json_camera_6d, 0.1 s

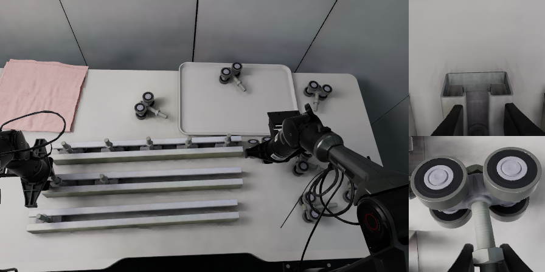R 175 61 843, -12 34 93, 99 -7 15, 18. L -400 114 782, -9 42 90, -7 -91 42, 30. Camera 843, 9 -42 -90
{"right": {"position": [0.175, 0.061, 0.843], "rotation": [-0.117, -0.938, 0.327, 0.986, -0.071, 0.150], "gripper": 0.018}, "left": {"position": [-0.400, 0.114, 0.782], "rotation": [-0.994, 0.026, -0.107, -0.069, -0.907, 0.415], "gripper": 0.030}}

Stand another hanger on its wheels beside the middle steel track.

{"right": {"position": [0.168, 0.093, 0.821], "rotation": [-0.012, -0.911, 0.411, 0.994, 0.034, 0.106], "gripper": 0.000}, "left": {"position": [-0.400, 0.123, 0.790], "rotation": [-0.994, 0.026, -0.102, -0.068, -0.896, 0.439], "gripper": 0.030}}
